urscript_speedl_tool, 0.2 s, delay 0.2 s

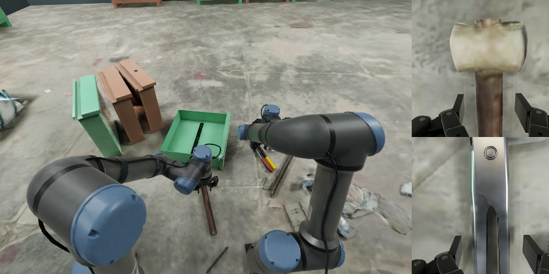R 317 891 711, -1 100 -1, 96 1 27, 68. L -21 883 444, 0 100 0, 98 0 19, 58. Camera 912, -1 74 68, 100 1 0

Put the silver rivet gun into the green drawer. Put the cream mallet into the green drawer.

speedl(in_tool([-0.004, -0.001, 0.008, 0.00, 0.00, 0.00]), a=5) # right
rq_move(57) # right
speedl(in_tool([0.000, 0.000, 0.011, 0.00, 0.00, 0.00]), a=5) # left
rq_move(86) # left
